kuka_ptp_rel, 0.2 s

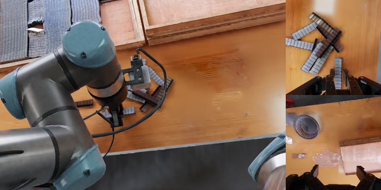R joints 46 -127 112 -96 -70 -41, 374 -361 412, 48 1 -88, -2 100 0, 88. L joints 32 -98 149 -141 -90 -159, 265 137 14, 0 1 -100, -98 -20 0, 26. Camera 7 5 713, 39 10 -91, 4 -100 -9

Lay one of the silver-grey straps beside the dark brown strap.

L: PTP_REL {A1 -0.05, A2 0.25, A3 0.06, A4 -0.25, A5 0.00, A6 -0.03}
L: GRIP(7.9)
